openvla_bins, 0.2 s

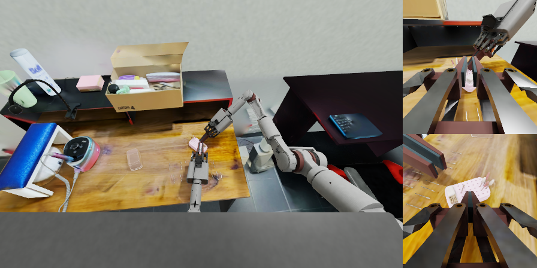R 5 32 861, -64 66 40, -44 -74 51, 0. L -3 58 793, 7 -70 71, 100 6 -4, 9. Base. Head 0 55. Camera 765, 1 -58 -82

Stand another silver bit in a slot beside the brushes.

128 128 128 128 128 128 0 130 132 125 113 128 126 36 128 128 128 128 128
